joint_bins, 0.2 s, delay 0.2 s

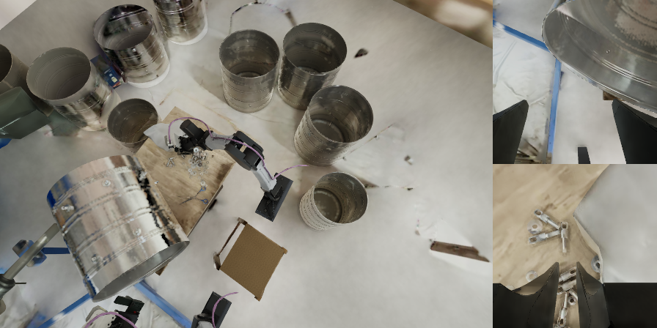R joints -5 117 72 4 -37 -31, 509 -266 54, 65 54 -53, 66 -75 5, 17. L joints 16 58 75 -51 14 10, 275 352 305, 83 -2 -56, -2 -100 0, 87. Camera -9 -16 1324, 14 -27 -95, -88 -48 0

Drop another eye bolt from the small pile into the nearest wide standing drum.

129 130 129 129 128 128 53 128 128 128 128 128 128 255
